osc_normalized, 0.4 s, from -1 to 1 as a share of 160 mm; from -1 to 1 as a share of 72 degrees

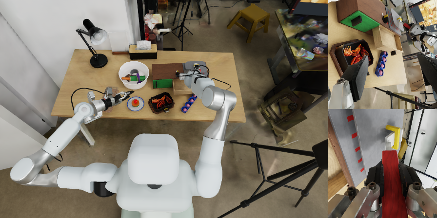R 801 -271 183, 79 -26 -55, 58 5 81, 18. L 514 171 264, 62 -71 -34, -7 -48 88, 60. Camera -146 -24 1243, 50 -1 -87, 2 -100 2

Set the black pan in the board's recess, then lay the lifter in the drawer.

[0.001, 0.006, -0.125, -0.003, 0.040, -0.007, 1.00, 0.000, 0.000, 0.000, 0.000, 0.000, 0.000, -0.22]
